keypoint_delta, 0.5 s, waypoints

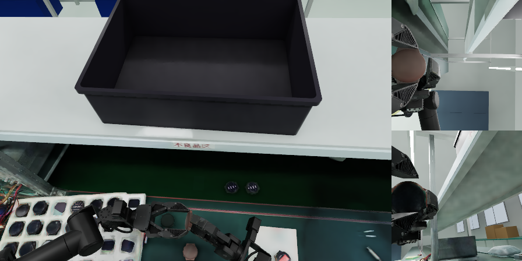R -60 776 169, -81 -31 50, -34 94 3, 54. L -72 770 170, 99 -8 -8, -8 0 -100, 56. Camera 1017, -5 84 54, 100 6 0

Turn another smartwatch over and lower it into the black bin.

R520497500485541501515465500 L491497501499501480503501516
